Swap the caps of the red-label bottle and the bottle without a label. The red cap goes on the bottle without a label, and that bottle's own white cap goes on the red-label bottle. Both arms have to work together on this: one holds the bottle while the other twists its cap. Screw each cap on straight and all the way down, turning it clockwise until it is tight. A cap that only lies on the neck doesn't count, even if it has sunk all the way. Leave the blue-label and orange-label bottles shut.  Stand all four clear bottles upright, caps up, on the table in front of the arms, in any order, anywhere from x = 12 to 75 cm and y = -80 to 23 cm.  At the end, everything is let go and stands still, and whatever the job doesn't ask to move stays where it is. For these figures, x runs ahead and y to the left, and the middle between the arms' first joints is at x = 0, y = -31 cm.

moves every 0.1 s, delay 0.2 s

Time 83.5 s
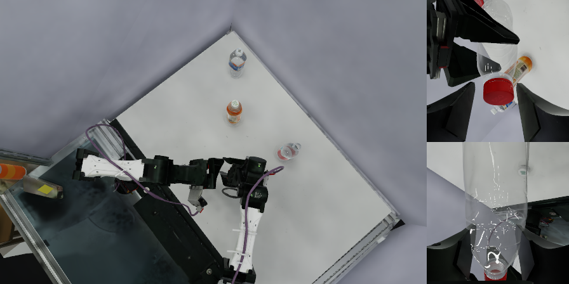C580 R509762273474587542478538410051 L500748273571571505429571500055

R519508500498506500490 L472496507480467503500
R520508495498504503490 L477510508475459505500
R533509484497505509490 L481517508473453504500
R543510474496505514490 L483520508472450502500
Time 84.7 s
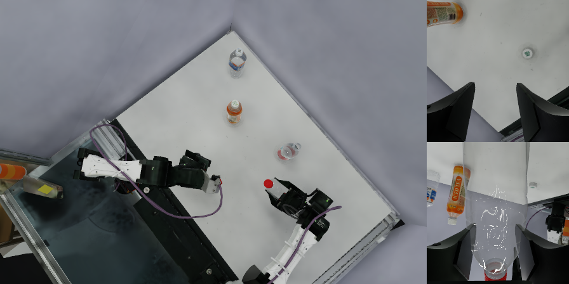C580 R557767253465579551438522425051 L484753276551582526482540410055

R541513465514516534490 L477549510476446501500
R536515471514515531490 L479550507475447501500
R520519483513510525490 L482553503474448501500
R510520493512506518490 L487554500474448501500
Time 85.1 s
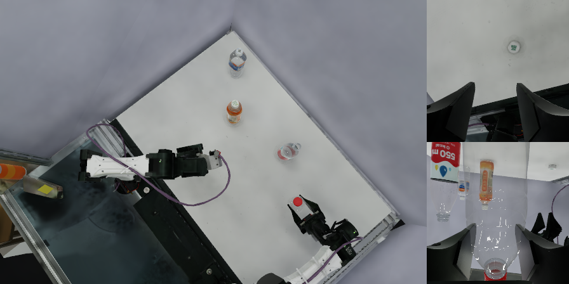C580 R577769238461564566419510442051 L477765281535588530528521406055

R500519501510502512490 L494554496475448501500
R496516505508500509490 L499553494476448501500
R495510506507499507490 L504551493477448502500
R494507507506498507490 L507550492478447503500
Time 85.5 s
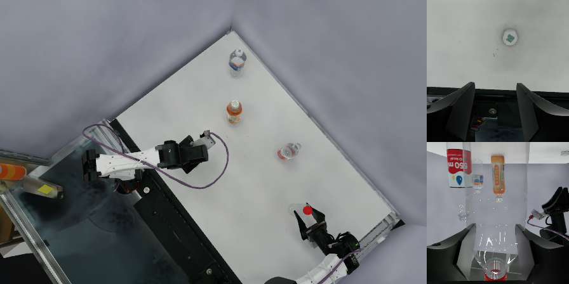C580 R583775233459554573413502450051 L471781282517596522568504427055

R493505506505498507490 L510545492481449504500
R492505505505498507490 L511542492483451505500
R492503505505498507490 L509531494488460505500
R492503504505498507490 L506524496491468504500
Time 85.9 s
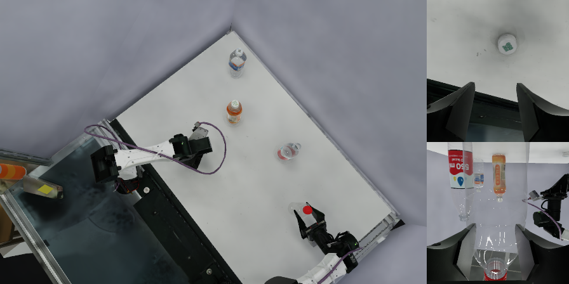C580 R583777233460553574413503450051 L472795280504600507594499465055

R492503504504499507490 L503514497495478503500
R494503502502499506490 L499508498497486502500
R495499501501500504490 L496505499498491502500
R497497501 L495505499499493502500
